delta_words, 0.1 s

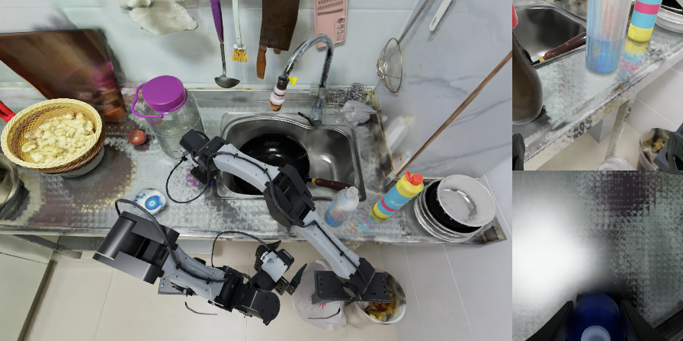R -192 823 452, -29 93 21, 60 0 80, 30. L 84 759 159, 69 28 67, 71 -9 -70, 91. Camera 845, -1 87 49, 100 1 0

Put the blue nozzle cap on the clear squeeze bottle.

R right 4 up 6 near 2 tipnear 1 tipright 1 close 11 L right 0 tipaway 0 close 1
